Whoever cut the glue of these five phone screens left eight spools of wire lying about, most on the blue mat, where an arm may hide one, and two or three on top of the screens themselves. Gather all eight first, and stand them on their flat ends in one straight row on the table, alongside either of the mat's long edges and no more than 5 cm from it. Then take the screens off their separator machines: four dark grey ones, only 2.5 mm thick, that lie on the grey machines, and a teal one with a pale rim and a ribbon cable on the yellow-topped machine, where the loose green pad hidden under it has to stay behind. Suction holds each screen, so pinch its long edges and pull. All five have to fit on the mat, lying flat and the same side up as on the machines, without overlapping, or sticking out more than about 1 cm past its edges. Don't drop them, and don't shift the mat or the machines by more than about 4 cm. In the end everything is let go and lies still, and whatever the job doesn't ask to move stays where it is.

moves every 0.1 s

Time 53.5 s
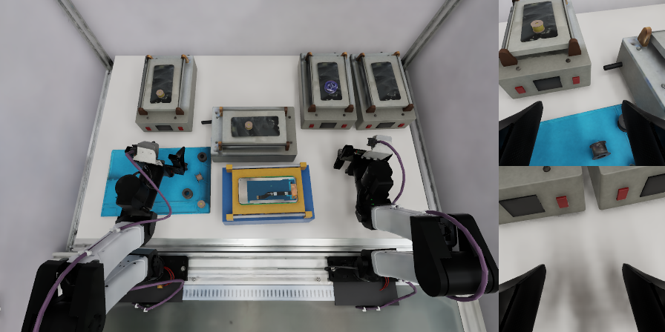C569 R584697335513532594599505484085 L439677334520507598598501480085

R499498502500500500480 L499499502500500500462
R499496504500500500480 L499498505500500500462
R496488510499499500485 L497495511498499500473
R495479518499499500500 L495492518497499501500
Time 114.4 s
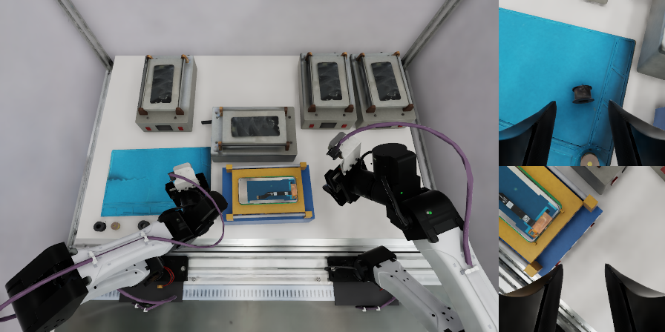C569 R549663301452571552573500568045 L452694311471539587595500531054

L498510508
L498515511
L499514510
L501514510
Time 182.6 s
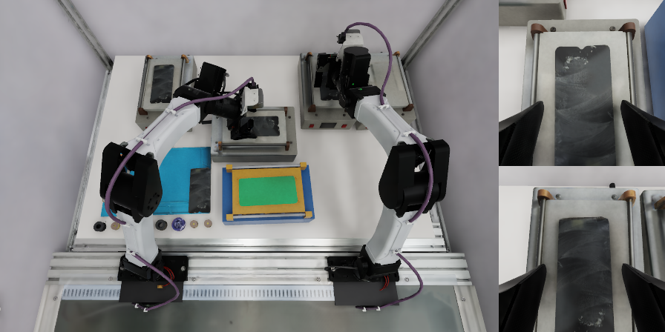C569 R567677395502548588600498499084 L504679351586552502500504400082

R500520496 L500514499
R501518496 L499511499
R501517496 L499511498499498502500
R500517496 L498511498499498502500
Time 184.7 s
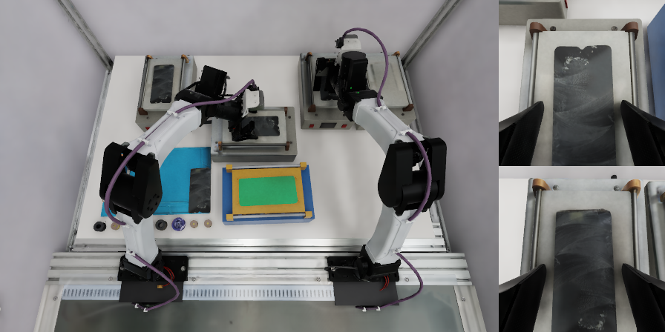C569 R567681395502549587600498499084 L505680351586551503501504400082

R501503498 L498505499495500501500
R501503499 L499505500496500501500
R500503498 L499504501496500500500
R501503499 L499504501496500500500
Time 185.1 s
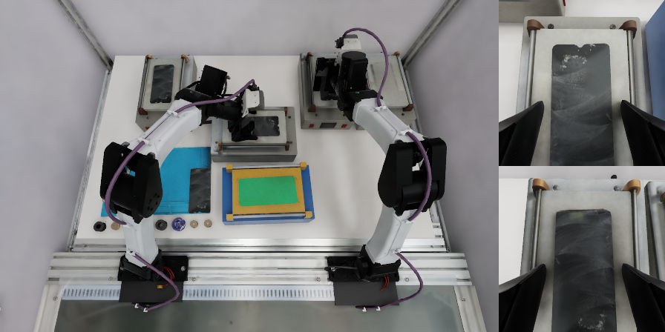C569 R567681395502549587600498499084 L505681351585552502501502400082

R501502499 L500504501497500500500
R501502499 L499504501
R500502499 L499504501
R500502499 L499504501
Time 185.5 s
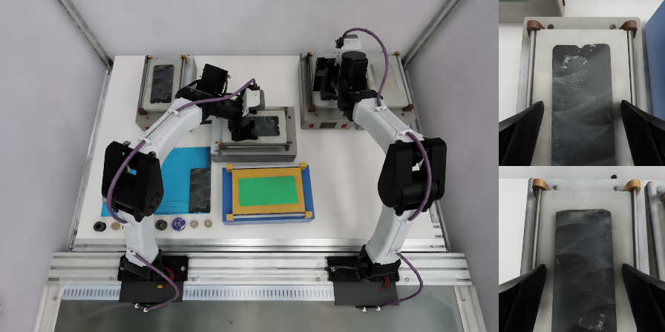C569 R567681395502549587600498499084 L505681351585553502500502400082

R501502499 L500504500
R501502499 L500504499
R501502499 L500504499
R500502499 L500504499
R500502499499501500494 L500504499498499500494
R500502499499501500494 L500504499498499500494
R501503499499501500488 L500505499498499500488
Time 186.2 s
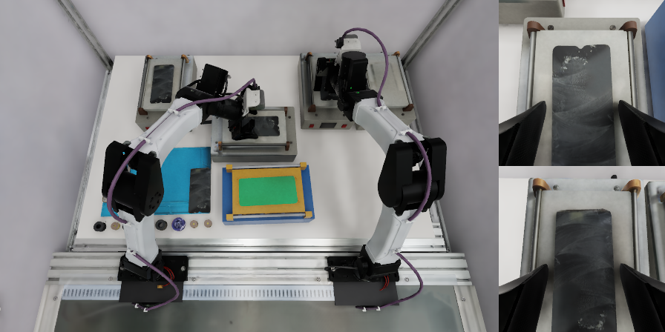C569 R567681395502549587600497499078 L505681351585552501500502400076

R502503499499501500488 L499504499498499500488
R502502499499501500488 L499504499498499500488
R501502499499501500488 L499504499498499501488
R500499499499501500488 L499501498497499501488
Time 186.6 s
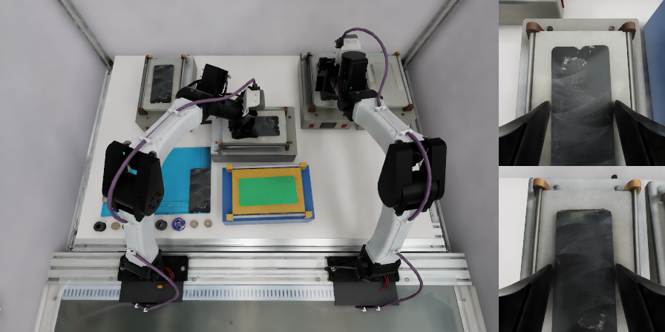C569 R567681395502549587600497499068 L505681351586552501500502400068

R501496499499501500494 L499498498497499501494
R501489499499501500494 L499491499498499501494
R502482499499501500494 L499483499498499500494
R501474499500501500504 L499475500498499500504
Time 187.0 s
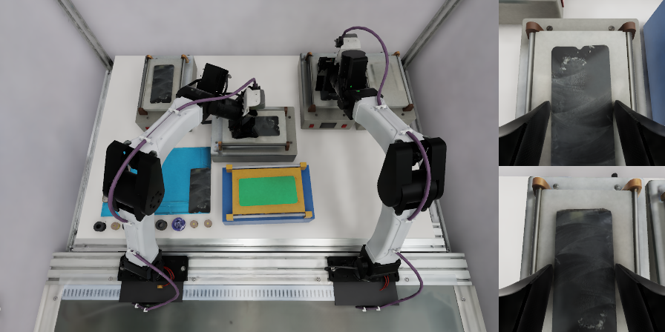C569 R567681395502551586600497499068 L505681351585553500500501400068

R502466499 L499466500
R501458500 L499459500
R502451500504501501500 L500453500
R501445501505501501500 L502448502504500496500
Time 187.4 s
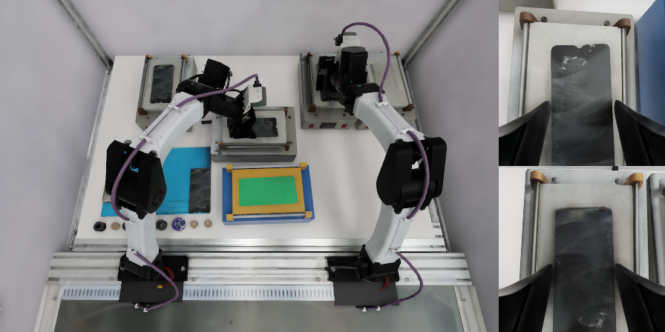C569 R567681394503557582600497499068 L504679349581558498502493400068

R501439502507501501500 L504444504507501494500
R500434504509500501500 L506442506508501492500
R500429506512500501500 L507442506509502491500
R500429508514501502500 L508447506509502491500
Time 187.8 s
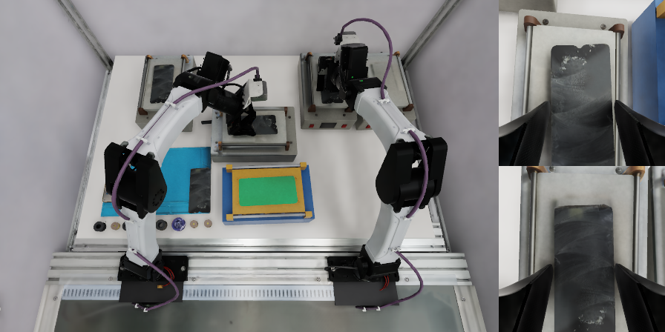C569 R567681392503562578600496499068 L503674349580559498503491400068

R499429510516500502500 L508453506510502491500
R499430512517500502500 L508458506510502491500
R500432513518501502504 L508460506510502491500
R498434514519500503500 L508459506510503491500
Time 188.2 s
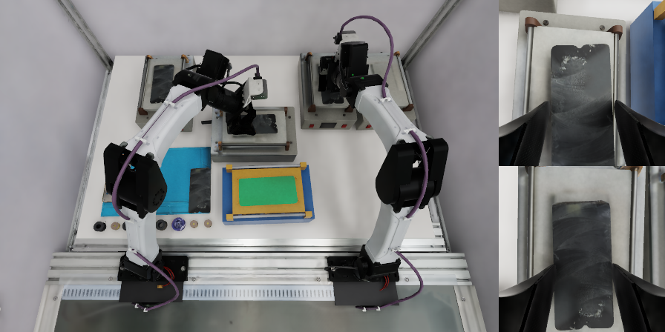C569 R568680391505565576600494499059 L503673349580560497504491400068

R497432516520500504504 L508459507510503490500
R500500500500500500500 L500500500500500500500
R500500500500500500500 L500500500500500500500
R500514498497500500514 L498504498
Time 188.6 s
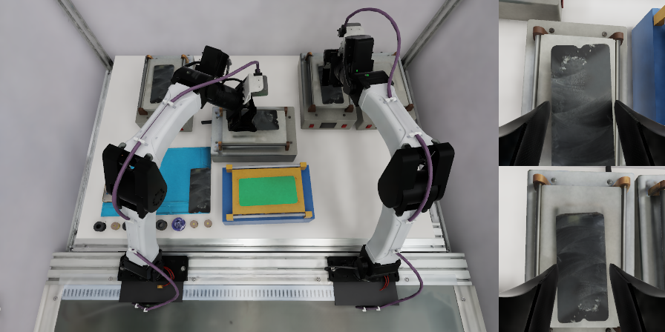C569 R568673391505561579600494499057 L504670350581558499503493400068

R500516499497500500500 L499504499
R500514501498500500496 L499504499
R500513501499500500488 L499504499
R500513502499500500490 L499504499
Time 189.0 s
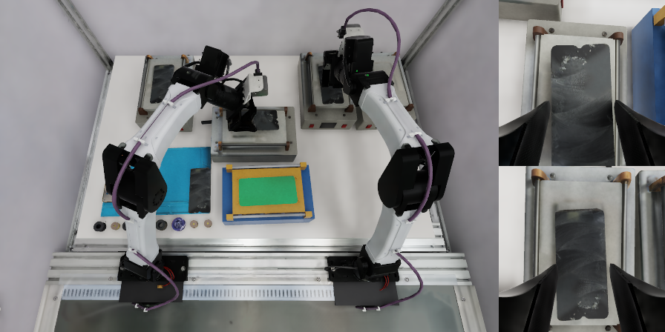C569 R568674390505562578600494499056 L504670350581558499503493400068

R499513502 L499504499
R500512502 L499504499
R500512502499500500528 L499501499
R499512502499500500528 L499498499
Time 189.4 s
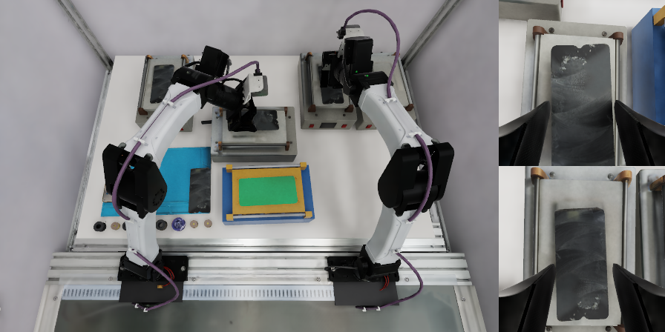C569 R568674390505562578600494499072 L503670350581559499503493400068

R499511502500500500521 L494489497499498501500
R500510502 L489480497500495500500
R500506501 L480478495501491500500
R499501502 L471475493503487499500
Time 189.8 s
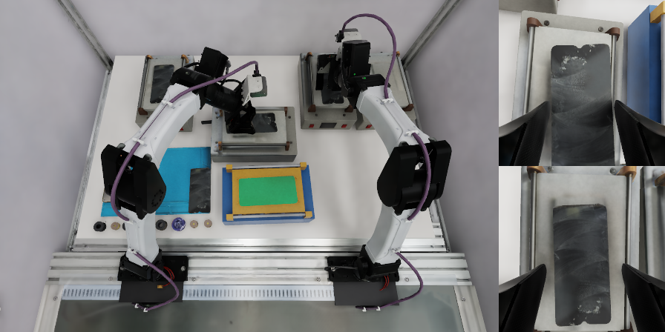C569 R568677391505563578600494499083 L501671348580561499507488401068

R499500502 L462475492505482499500
R499501501501499501500 L461473496508478498500
R499503500502499501500 L461476500510475497500
R499504500 L461481501510473498500
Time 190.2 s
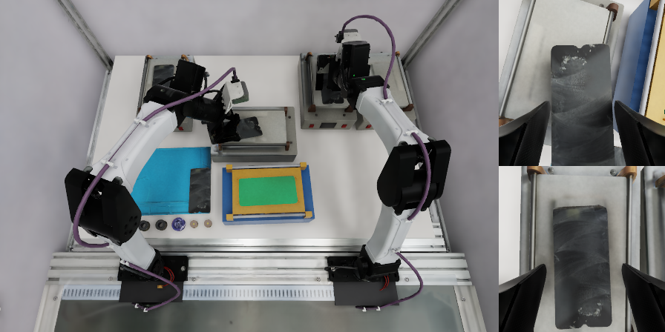C569 R568679391505562578600494499083 L489668341577562514526488404068

R499502500503499501500 L459485503510471498500
R499497502505499502500 L458485504510470498500
R499496503506498503500 L457484505510469498500
R499495502506498503500 L456484505510469499500
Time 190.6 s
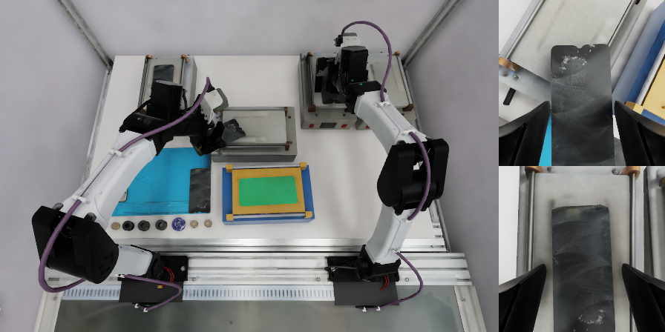C569 R568681392504559581600495499083 L476668337570562535551491414068

R499497498505498503500 L455486505510469499500
R498499496504498502500 L455490503510469500500
R498500494503498502500 L454495502509469500500
R498501494502498502500 L455499502509469500500
